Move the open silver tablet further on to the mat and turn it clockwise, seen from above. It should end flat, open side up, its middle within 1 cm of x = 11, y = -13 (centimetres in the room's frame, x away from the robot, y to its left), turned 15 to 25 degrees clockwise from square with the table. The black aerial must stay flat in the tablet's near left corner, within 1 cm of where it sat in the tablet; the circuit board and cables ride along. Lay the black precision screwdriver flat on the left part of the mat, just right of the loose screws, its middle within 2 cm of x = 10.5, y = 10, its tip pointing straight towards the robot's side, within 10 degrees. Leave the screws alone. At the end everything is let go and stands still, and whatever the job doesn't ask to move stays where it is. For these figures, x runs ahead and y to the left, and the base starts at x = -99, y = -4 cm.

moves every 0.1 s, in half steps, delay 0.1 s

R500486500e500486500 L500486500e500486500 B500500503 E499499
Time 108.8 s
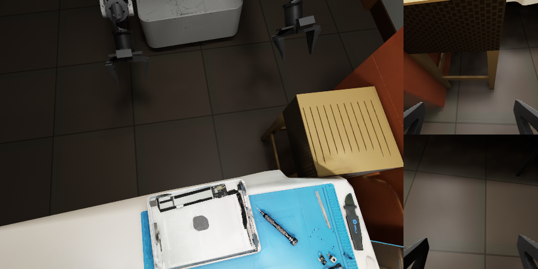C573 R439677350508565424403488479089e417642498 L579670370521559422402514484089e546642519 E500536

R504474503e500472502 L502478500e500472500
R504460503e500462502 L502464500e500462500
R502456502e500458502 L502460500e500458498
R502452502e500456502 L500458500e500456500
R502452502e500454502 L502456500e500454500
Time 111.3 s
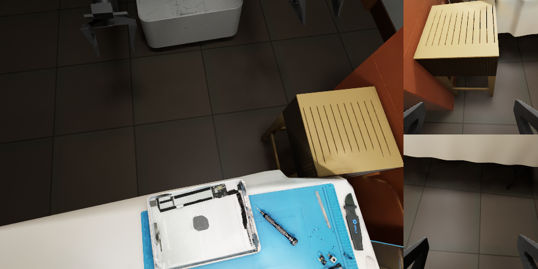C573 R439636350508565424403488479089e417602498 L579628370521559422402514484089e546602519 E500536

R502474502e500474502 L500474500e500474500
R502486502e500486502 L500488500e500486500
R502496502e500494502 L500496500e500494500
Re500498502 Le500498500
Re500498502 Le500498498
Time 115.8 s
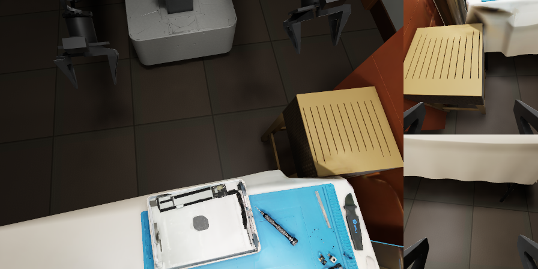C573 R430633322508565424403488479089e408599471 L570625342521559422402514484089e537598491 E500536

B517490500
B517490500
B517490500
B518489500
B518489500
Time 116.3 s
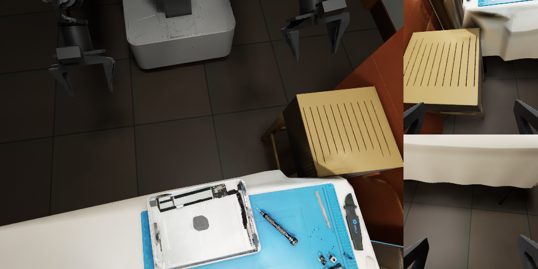C573 R428633316508565424403488479089e407599465 L568625337521559422402514484089e535598485 E500536

B518489500
B517490500
B517490500
B517490500
B517490500
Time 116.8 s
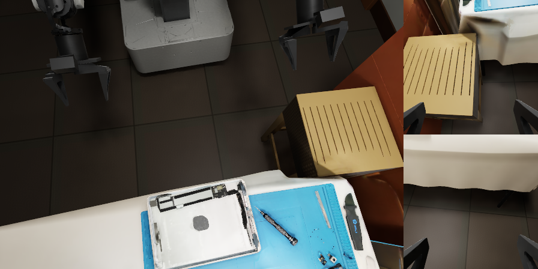C573 R426633310508565424403488479089e405599459 L566625331521559422402514484089e533598479 E500536

B517490500
B517490500
B517490500
B517490500
B517490500
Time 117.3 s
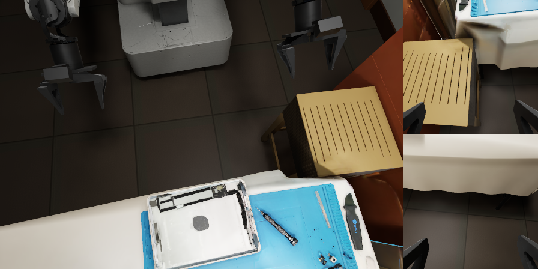C573 R424633305508565424403488479089e403599453 L564625325521559422402514484089e531598474 E500536

B517490500
B518490500
B518489500
B518489500
B517489500
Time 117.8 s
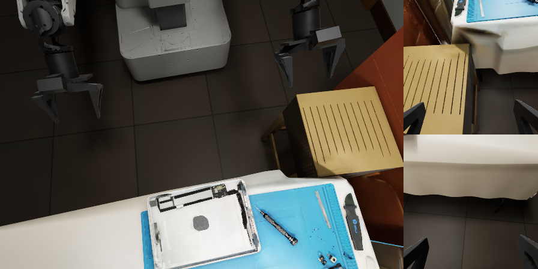C573 R423633299508565424403488479089e401599447 L562625319521559422402514484089e529598468 E500536

B517490500
B517490500
B517490500
B517490500
B517490500
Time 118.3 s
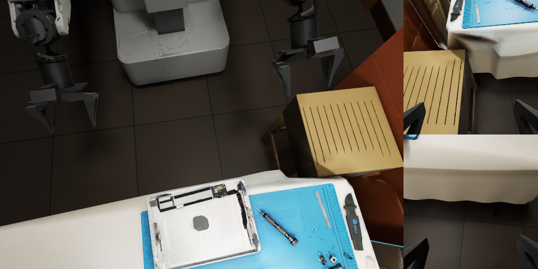C573 R421633293508565424403488479089e399599442 L560625313521559422402514484089e527598462 E500536

B517490500
B517490500
B517490500
B517490500
B517490500
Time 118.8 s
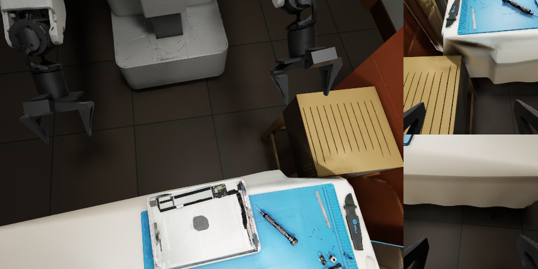C573 R419633287508565424403488479089e397599436 L558625308521559422402514484089e525598456 E500536

B517490500
B518490500
B518490500
B518489500
B517489500
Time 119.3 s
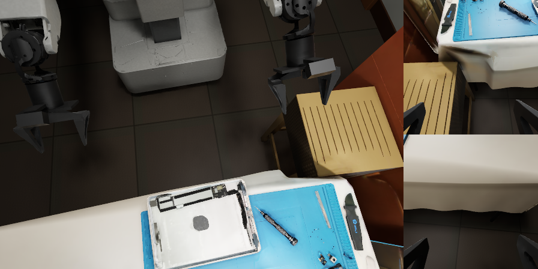C573 R417633282508565424403488479089e395599431 L557625302521559422402514484089e523598451 E500536

B517489500
B517490500
B517490500
B517490500
B517490500
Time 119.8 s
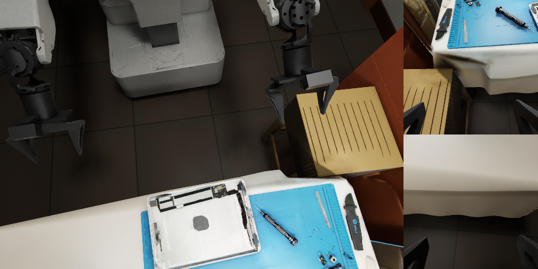C573 R415633276508565424403488479089e393599424 L554625296521559422402514484089e521598445 E500536

B517490500
B517490500
B517490500
B517490501
B518490500
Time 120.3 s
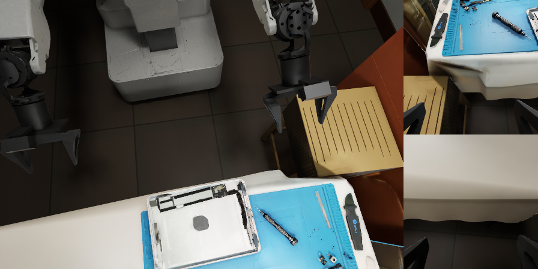C573 R413633270508565424403488479089e391599419 L552625290521559422402514484089e519598439 E500536

B518490500
B518490500
B517489500
B517489500
B513492500
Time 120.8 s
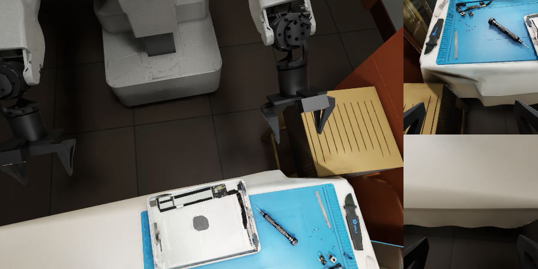C573 R411633264508565424403488479089e389599413 L551625284521559422402514484089e517598434 E500536

B508494500
B504497500
hold
hold
hold
R516496493502500498460 L498500487502496502460
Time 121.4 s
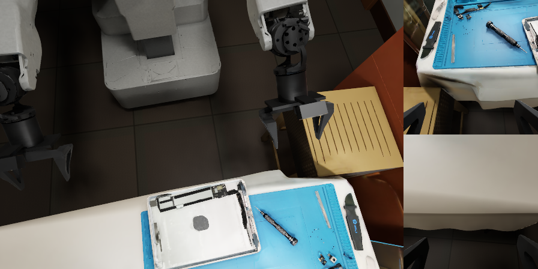C573 R410633262508565424403488479089e389599410 L550625283521559422402514484089e515598430 E500536

R529494485504500499460 L496502477503490505460
R552492471505500497462 L491506462503484507461
R568490463505502495482 L481504448503480509481
R567490465505502495500 L479504449504482509500
R567490465507500495500 L479502449504482511500
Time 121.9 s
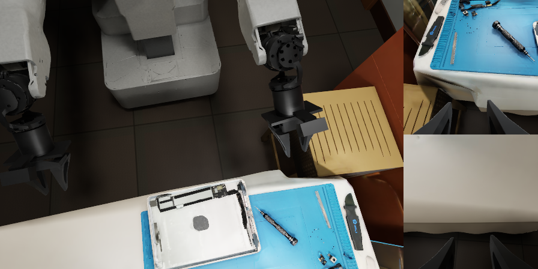C573 R419633258509567427403490479035e395599404 L549628276528563427404512473035e509598422 E500536

R566494463507500495500 L485504449504480509500
R561494464507502497500 L488506451504480509500
R563492465507502497500 L479504447502482511500e475482435
R572494464507500495500e539486450 L479504447504480511500e481480434
R567496465505500495500e531486451 L483504450504484509500
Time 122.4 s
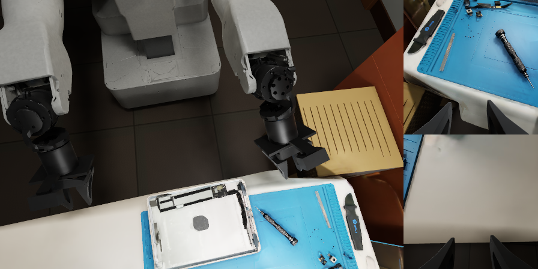C573 R436633249510572431402494480035e407597393 L545632264535569437410505456035e497595403 E500536

R563496465505500495500 L492502452505482507500
R560500462507502495500 L481504448504480509500
R563500467507502495500 L475504449503482509500e491472435
R569496466507500495500e532478449 L471500444502484511500e503470438
R571500466507500495500e524476445 L485502447505484507500
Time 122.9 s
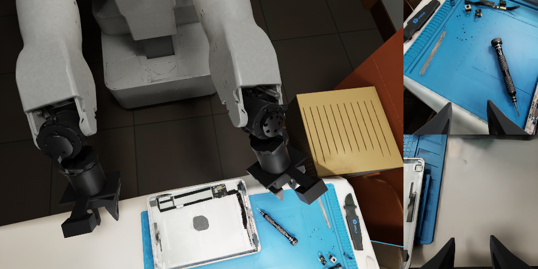C573 R451634242512575435402500481035e416593382 L540635253538575446418501443035e493589388 E500536

R563500465507500497500 L508502455505480505500
R527496474 L494494466501490504500e513478464
R528496481502500498500 L481494470499494504500e515484472
R529500485503500496500e497486469 L490502476501492504500
R531506485e494486466 L509508483506488503500
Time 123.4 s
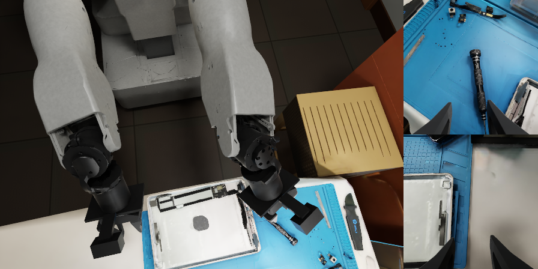C573 R461636237513578439402502482035e421589373 L540637246543577453425501434035e494584377 E500536

R529496483502500498500 L500496478502490502500
R513496482 L494492479500494502500e512484476
R515494484e492488474 L485496481499496504500e515488484
R516498491502500498500e486490477 L494498487502498502500
R509498494 L511498496
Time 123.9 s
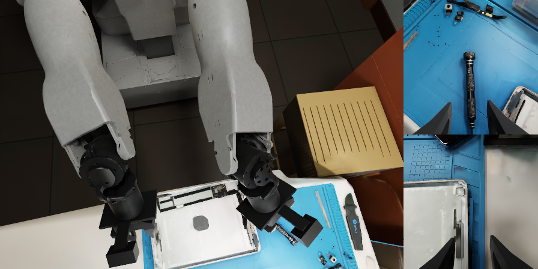C573 R468636234515579440402504482035e421587368 L538637242542579456428499430035e495580371 E500536

R498496489 L513496496500496500500
R506498491 L506498491500494500500
R512500492e485490479 L500498490
R507498493e483492481 L497494491e510490490
R503494492 L501494496e511496496
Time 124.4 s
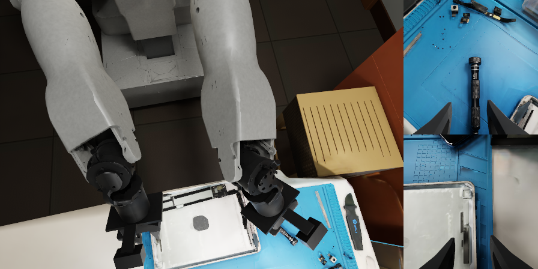C573 R472637234516579441402505480035e420586365 L540638241544580459431500427035e496578369 E500536

R490494490 L500496498
R494498497 L508496499
R498498498 L508496499
R498496498 L504494499
R498496498 L500494498
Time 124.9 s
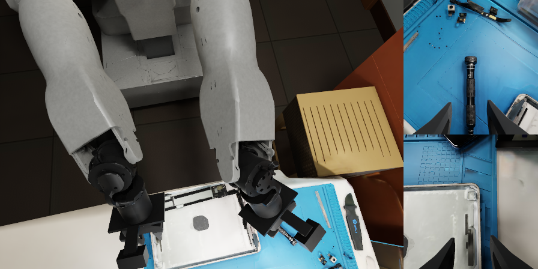C573 R470637233515579441402505481035e419585363 L539638240544580458431500428035e497578367 E500536

R498496498
R498496500
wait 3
R501504486506500499500 L507506493503500505500
R503508470508500499500 L513514486507498507500
R505510462508500499500 L515516484507498507500
R508506465506500499500e497466447 L513514486505500505500
R507506473506500499500e492470454 L506516491
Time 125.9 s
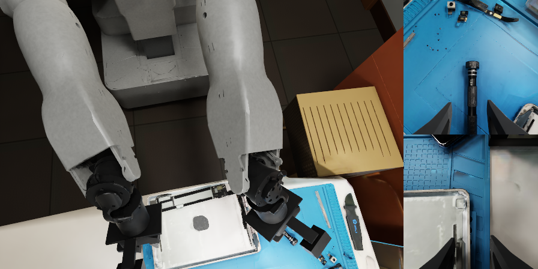C573 R470640227514582445402505482035e420581357 L542641238541583462432501427035e499575363 E500536

R504506478 L503516494503500505500
R493502484 L502508498
R497506495504500501500 L502506498
R502510498 L500508498502500502500
R504512499504498499500e489486482 L500508498e518492493
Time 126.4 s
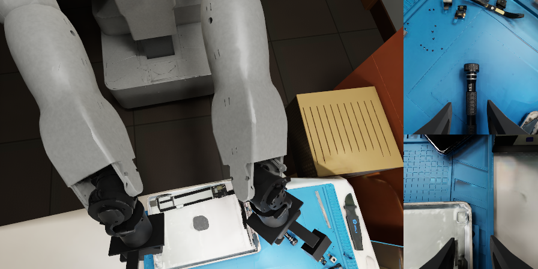C573 R469643225513584448402504483035e420577351 L542645237540584464432501427035e501572360 E500536

R507508497e487486481 L500508500503500505500e517494495
R501502496502500500500 L508506501
R494504497 L508504501
R498504500502500500473 L502500500500500500473
R500504502502500500473 L498500502500500500473
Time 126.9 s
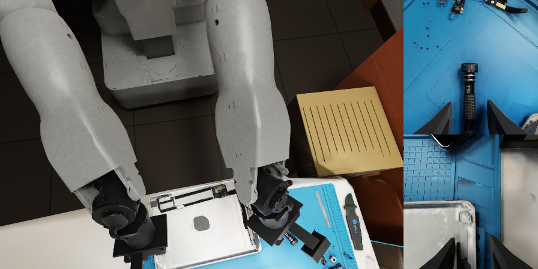C573 R471644224515585449402506481023e419576348 L542646237538586465432500427023e503571359 E500536

R497504504502500500486 L498500502500500500486
R497502504
R499502504
R497502504
R499502504502500500491 L498498500500500500489
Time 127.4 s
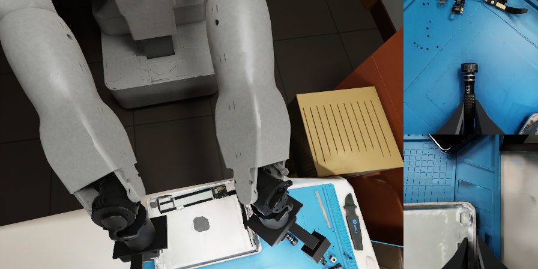C573 R471644224515585449402506482009e419575348 L542646237538586465432500427011e503571359 E500536

R499502504502500500491 L498498500500500500489
R497502504502500500492 L500498500500500500490
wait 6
R498494502500502502492 L500490500
R498486502 L500484500
R498484502498508500492 L502482500500508500490
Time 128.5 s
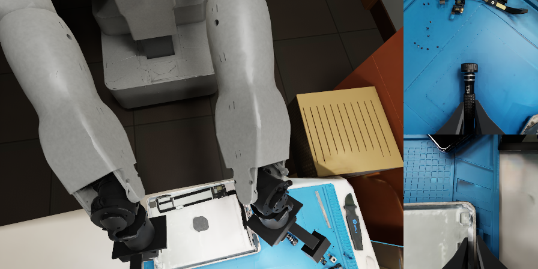C573 R470644224513585450402505482009e419576348 L543646237538585464432500427011e503572360 E500536

R500482500498510498492 L506480501500514500490
R502484500498512498492e497500504 L516484503500522500490
R504484499496514497492e498500502 L526486505502526500490
R504484499496516497492 L535490506500530498490
R500484498496518497492 L538490505500534498490
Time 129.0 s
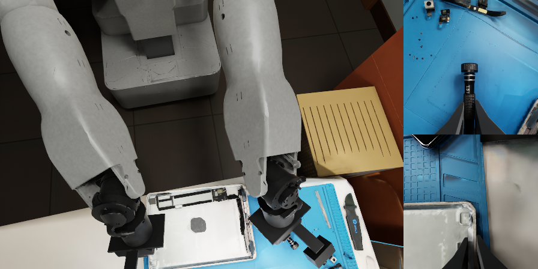C573 R467644225507586449400504494009e419577350 L543642236528586457418498442011e509575364 E500536

R506486501496518497492 L539498507501536496490e588510530
R508488503496518497492 L541500507501536496490e597504528
R509488504496518497492e508498503 L543502508500538498490
R509488504496518497492e504498503 L551504509501534496490
R513486498497510495492 L544500506501518496490
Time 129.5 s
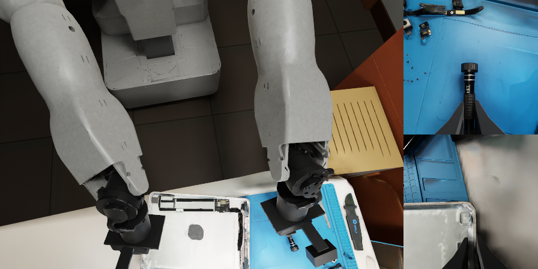C573 R466644227497586448401503510009e422577352 L547644237512586450404498473011e526577369 E500536

R509484496497510495492 L533494500501514496490
R507484495496512497492 L513498496500518500490
R507486495496510497492 L507500497500516500490
R513488498496508497492 L516498499498508498490
R512490500497510495492 L516502499498508498490e529486499
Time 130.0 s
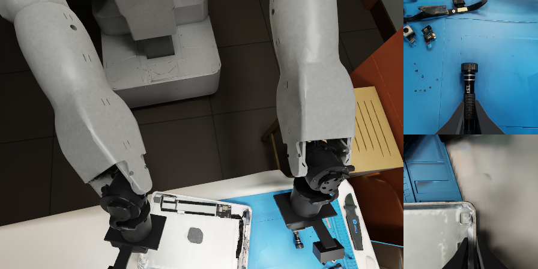C573 R464644227493585448402503517009e423577352 L551645238507586449401499485011e534575370 E500536

R512492500497510495492 L514506501e525486498
R511492498496506497492 L514500499
R511492498e495496495 L510498500
R509492498e493496495 L504500501
R511490496 L504500503
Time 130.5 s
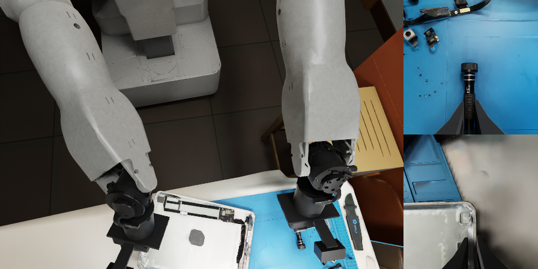C573 R465644228491585448403503522009e425577353 L552646237506586449401500487011e537574370 E500536

R507490495
R509490496
R507490495 L502496500
R507492495 L502496500
R505494497
R502496498
R502496498
R502494498
R500496498
R500496500
R500496500
R500496500
R500496500
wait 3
R500496500500500500518 L500498500500500500514
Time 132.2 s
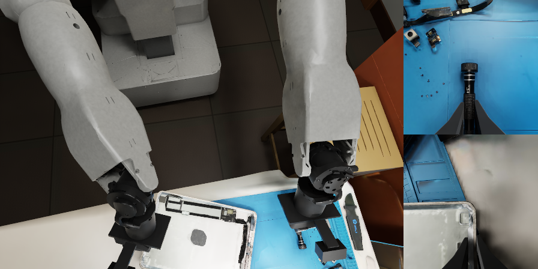C573 R465644228492585448403505522009e424577353 L552646237506586449401500487011e537573370 E500536

R500496500500500500518 L500498500500500500513
R500498500500500500515 L500498500500500500511
R498498500
hold
hold
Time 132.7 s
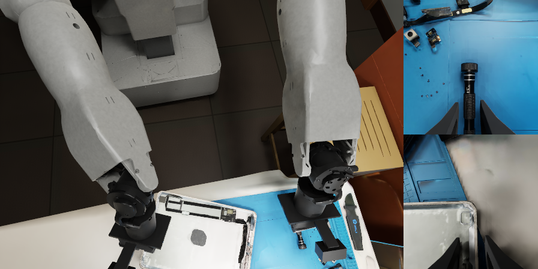C573 R466644228493585448403505522025e424578353 L552646237506586449401500487021e538574370 E500536

R498496500
R498488500 L500488500
R498480500 L500478500
R504462509496500501500 L500464510494500499500
R504454521489502502500 L501452518488498498500
R511454543485500503500 L498454544484500499500
R512460559483500505500 L493460562484500499500e539536597
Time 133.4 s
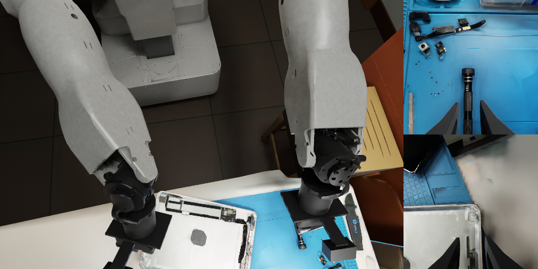C573 R468633230492581442403506522025e423581358 L552636239507581441401499487021e541577378 E500536

R510466559485502503500 L496470566486500497500e540530595
R505470550487502504500 L502472557487502496500
R504474533491500502500e508516546 L499476536491500496500
R498480520493500503500e514508535 L500484524494500499500
R500492510 L496488509e514496513
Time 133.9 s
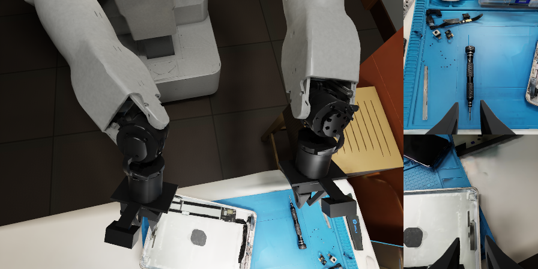C573 R467626239487574433403504523025e421588370 L551630251508575435401500487021e547583394 E500536

R509498508 L500494502e513492504
R508498503 L506496501
L503494496
L500494498
L500494498
L500496498
hold
L500496500
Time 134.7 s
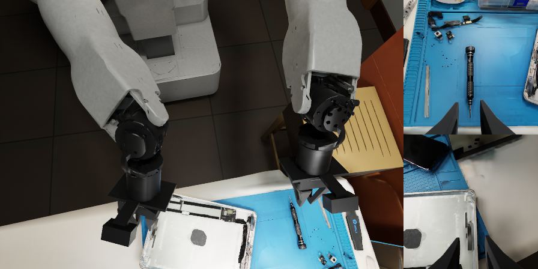C573 R468626240488573433403504523025e422588371 L551629251508574434401499487021e548583395 E500536

hold
hold
hold
hold
hold
